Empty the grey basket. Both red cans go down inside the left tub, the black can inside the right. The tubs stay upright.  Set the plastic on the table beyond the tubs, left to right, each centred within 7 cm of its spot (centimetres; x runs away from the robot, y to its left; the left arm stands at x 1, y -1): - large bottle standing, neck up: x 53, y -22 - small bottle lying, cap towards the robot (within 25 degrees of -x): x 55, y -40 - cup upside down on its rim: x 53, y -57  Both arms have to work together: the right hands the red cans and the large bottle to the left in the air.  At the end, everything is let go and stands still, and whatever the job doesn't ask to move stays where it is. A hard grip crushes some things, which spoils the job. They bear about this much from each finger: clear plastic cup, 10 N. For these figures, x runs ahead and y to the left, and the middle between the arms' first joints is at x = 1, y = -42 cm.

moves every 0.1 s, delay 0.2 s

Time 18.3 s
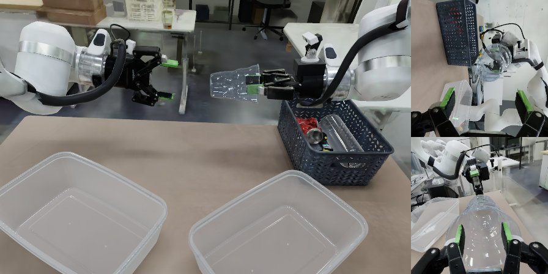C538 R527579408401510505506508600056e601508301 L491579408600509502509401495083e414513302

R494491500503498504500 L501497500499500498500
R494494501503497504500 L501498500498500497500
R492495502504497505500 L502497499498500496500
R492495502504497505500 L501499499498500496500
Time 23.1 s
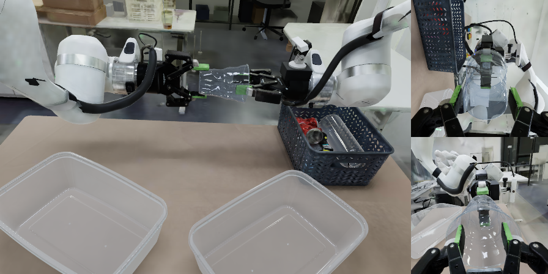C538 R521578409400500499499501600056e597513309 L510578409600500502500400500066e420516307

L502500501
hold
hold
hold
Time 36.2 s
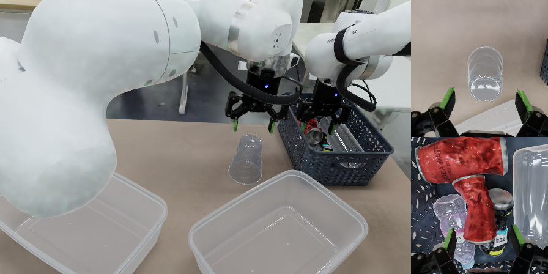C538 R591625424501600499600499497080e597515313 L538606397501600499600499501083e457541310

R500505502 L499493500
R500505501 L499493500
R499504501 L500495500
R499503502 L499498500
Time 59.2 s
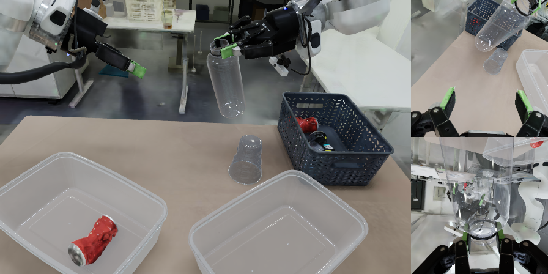C538 R506555403406526478527514405039e599510305 L471570401584552515532475409083e395505276

R480501500496507507490 L501497501508506496500
R484499500496505506490 L500498501506505497500
R485499501495505507490 L501497501507506498500
R481502500496506507490 L500498501507505497500
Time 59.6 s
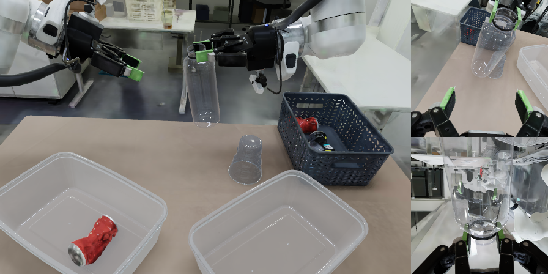C538 R496556403402514487514508401039e597510303 L471570401588546513521487403083e396505278

R485502501498505505490 L500498501505504498500
R492498502499503503490 L501498500503502498500
R494498501498502503490 L501498500503502498500
R493499500498503503490 L500498500504502498500
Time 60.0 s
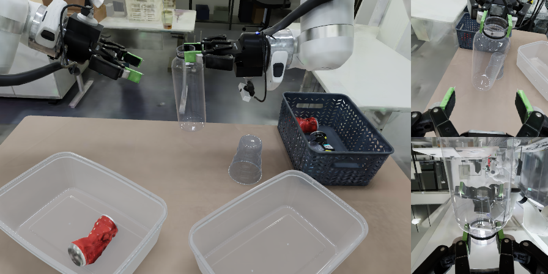C538 R491557403400507493507504400039e596510303 L471570401589544511515493401083e397505279

R491501500498503503490 L499499500503502499500
R491500500499503503490 L500498500503502499500
R492498501499502503490 L501497500503503498500
R494499501499502503490 L500498501503502498500
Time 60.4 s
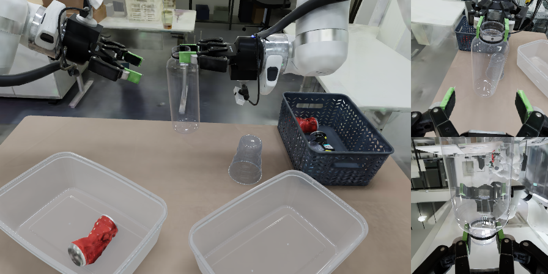C538 R488558402400503497503501400039e596510302 L471570401590542510512497401083e397505280

R496499501 L500499502
R498499501
R499498501
R499498501
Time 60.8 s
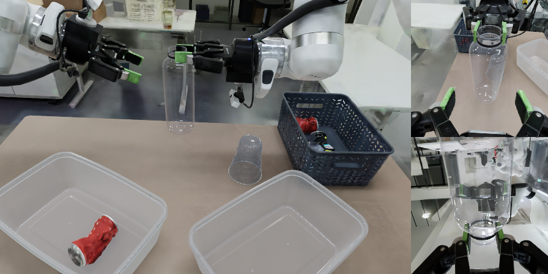C538 R486558402400501498502500400039e595510302 L471570401591541509511499401083e397505280

hold
hold
hold
hold
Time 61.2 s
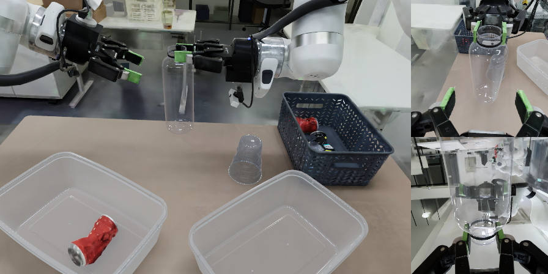C538 R486558403400500499501500400039e595510302 L471569401591541510511500401083e398505281

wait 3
L510504500
L521508501
L529512502499500500500
L527511502
L514505502
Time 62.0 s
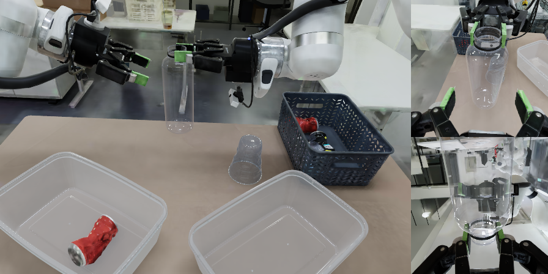C538 R486558403400500498502500400039e595510303 L479572401591541509510499401083e400505282

L511504501
L513505501
L517508501
L512506502
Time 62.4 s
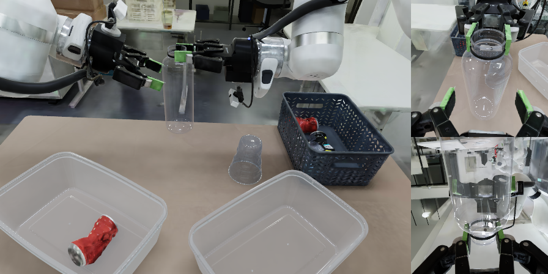C538 R486558403400500498502500400039e595510303 L485574401591540509510499401083e403506284

L506502502
L505502501
L508504501
L508504501
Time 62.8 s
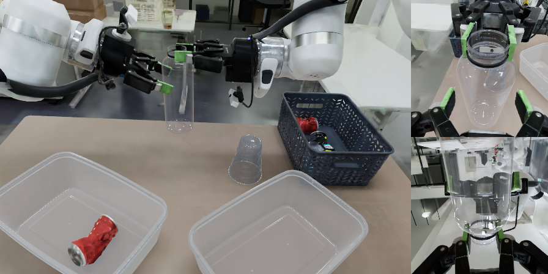C538 R486558403400500498502500400039e595510303 L489576402591540509510499401083e406506286

L507502501
L506502501
L505503501
L503502501
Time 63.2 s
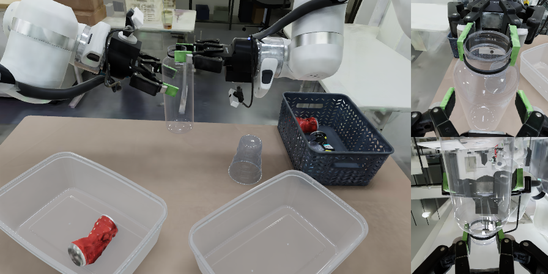C538 R486558403400500498502500400039e595510303 L492577402591540509510499401083e407506287

hold
hold
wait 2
L500500500499501500460
L499500500499501500460
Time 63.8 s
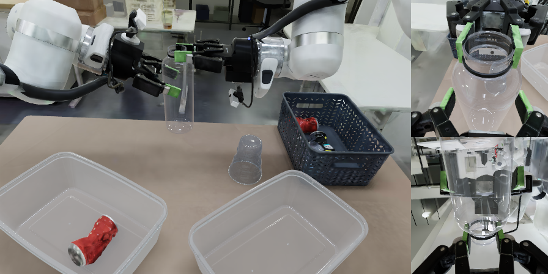C538 R486558403400500498502500400039e595510303 L492578402591540509510499401082e408507287

L499500500500501500460
L500500499500500500460
L500500499500500500460
L500500499500500500460
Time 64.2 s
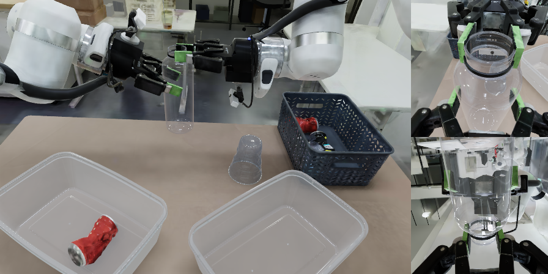C538 R486558403400500499501500400039e595510303 L492578403591540509510498401069e408507288

L500501499500500500460
hold
R500500500500500500539
R500500500500500500539
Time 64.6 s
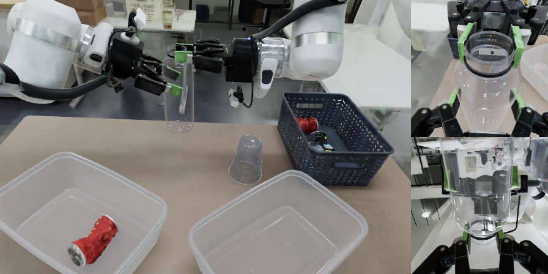C538 R486558403400500499501500400039e595510303 L492578403591540509510498401069e408507288

R500500500500500500539
R500500500500500500531
R515500501500500500522
R529500501500500500513
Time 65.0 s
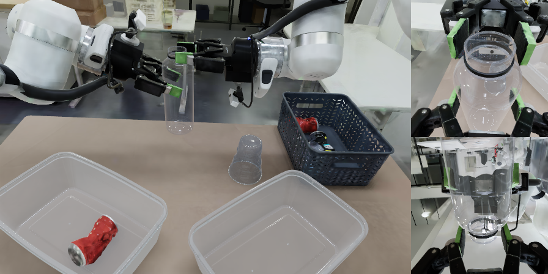C538 R486557403400500498502500400064e596510302 L492578402591540509510498401069e408507288

R539501500501499498500
R537502498502498497500
R533505501504496494500 L493501500
R534508503506494492500 L487502499
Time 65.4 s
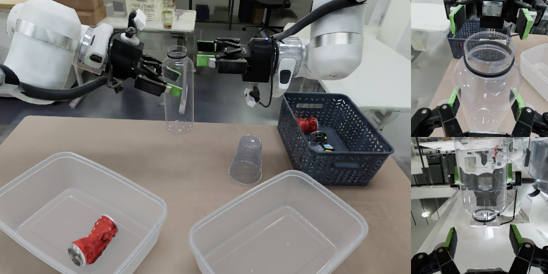C538 R499558404400502498502502400078e599509301 L492578402591540509510498401069e408507287

R534509506509492489500 L481504498
R532510507510491487500 L482504496
R532511508510490487500 L483504497
R533511508510490487500 L483504497
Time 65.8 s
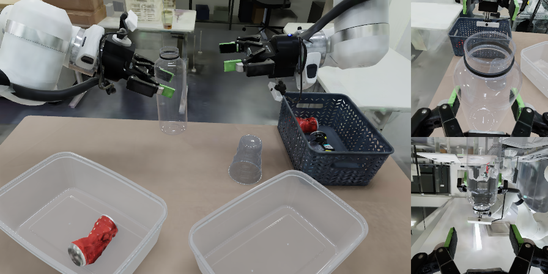C538 R515562406403520488516515402078e602509303 L485580402591540509511499401069e406506287

R533512508510491487500 L482504497
R533511508510491487500 L482504497
R532510507510491487500 L482503497
R534511509510491487500 L482503497
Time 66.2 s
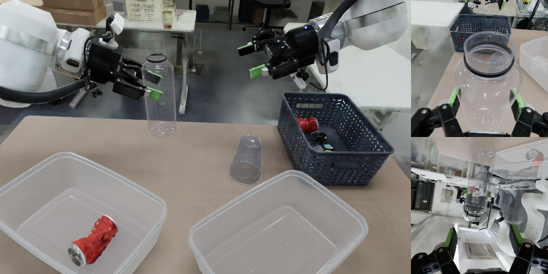C538 R527566409409538481530524408078e603511307 L479581401591540509511499401069e404506286

R533511509510491487500 L482504497
R533510508510490487500 L483505497501501501490
R533510508511490487500 L483505497
R534510509510491487500 L483505497
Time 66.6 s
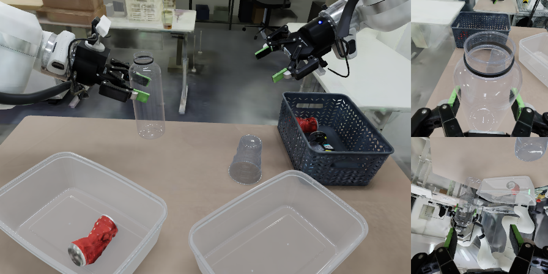C538 R543571413423559476549531419078e604513311 L471583401591541509510500401069e401506285

R534511509510492487500 L483506497
R534510508510491487500 L483507497
R534510508510491487500 L484508497
R533510509510491487500 L484509498
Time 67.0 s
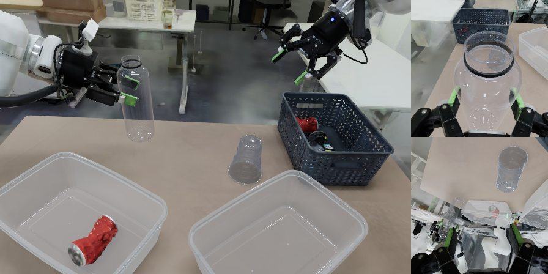C538 R555574416437574478563533430078e604514313 L465585400591541509510500401069e400506285

R533511509511491487500 L486512498
R533511509511491487500 L488514499
R534510508511492487500 L491515499
R534510508511492487500 L493515499
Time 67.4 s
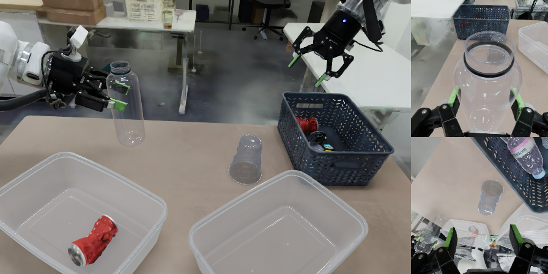C538 R569579420455587483578529444078e604514312 L459589399591541509510500401069e400506286

R533511508511491487500 L496517499
R533511508510491487500 L498518500
R533513508511492487500 L499518501
R532516507511492487500 L500517501
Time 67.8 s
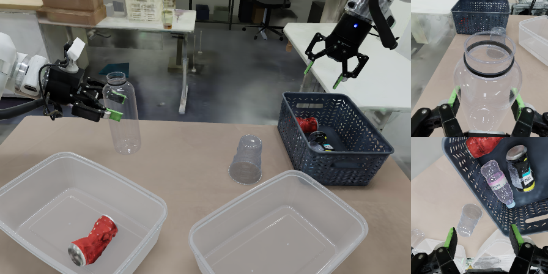C538 R585583425476597494590520461078e604512308 L457597399591541509510500400069e403507289

R527522505511491487500 L499516500
R524525505511491488500 L499515500
R514516503507496493500 L499509500
R508515500505497495500 L500507500
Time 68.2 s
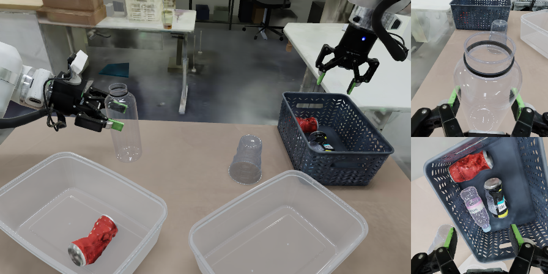C538 R595591428491599506596510474078e605510305 L457603399591541509510500400069e405508292

R507515501504496494500 L500506500
R507521501505496494500 L500508500
R505513500503498497500 L500505500
R503507500503499498500 L500503500
